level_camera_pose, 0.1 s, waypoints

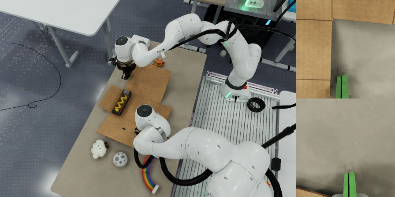R -134 1144 837, 0 100 1, 42 -1 91, 0. L -13 1146 406, 0 100 0, 94 0 -33, 0. Camera 1169, 0 86 51, 100 0 0
R467786459500600501542499591000 L497787351500600500594500467000

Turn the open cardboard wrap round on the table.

R480786460500600501542499591000 L484787350500600500594500467000
